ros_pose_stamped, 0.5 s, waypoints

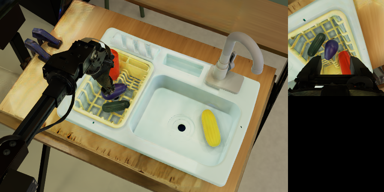R 356 35 141, 24 4 -97, 41 90 14, 50. Camera 44 -220 830, 41 20 -89, 43 -90 0
pose: {position: {x: 0.3564, y: 0.0348, z: 0.1409}, orientation: {x: 0.217, y: 0.968, z: 0.048, w: 0.114}}
gripper: {position: 0.0504}

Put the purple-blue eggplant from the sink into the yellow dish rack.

finished: true
